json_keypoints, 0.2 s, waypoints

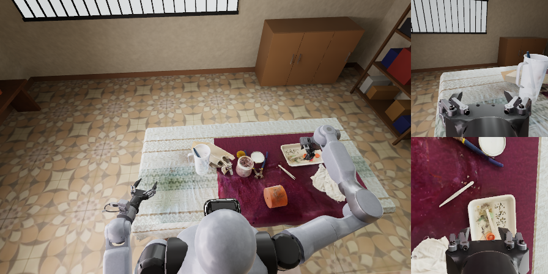R 548 -588 146, 29 -9 -95, 95 -2 30, 64. L 413 324 191, 91 -28 -29, -28 -96 4, 90. Camera -116 49 1173, 63 -4 -77, -7 -100 -1
{"right": {"points": [513.3, -576.7, 260.0, 508.4, -586.6, 133.4, 588.5, -588.7, 158.2]}, "left": {"points": [303.1, 357.4, 225.9, 397.7, 271.5, 192.9, 428.2, 376.9, 188.4]}}

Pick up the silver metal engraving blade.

{"right": {"points": [563.3, -583.1, 230.9, 551.3, -618.4, 111.3, 621.7, -607.2, 122.7]}}
